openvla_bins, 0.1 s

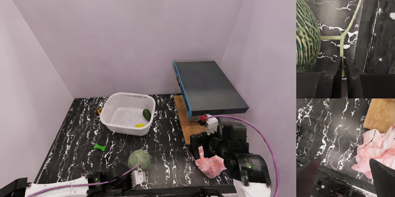R 221 205 600, -31 -2 95, 92 -25 29, 86. L -61 435 701, 73 33 60, 21 73 -65, 5. Camera 856, -3 -69 -73

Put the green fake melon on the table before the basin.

128 128 128 128 128 128 255 128 129 130 128 129 128 0
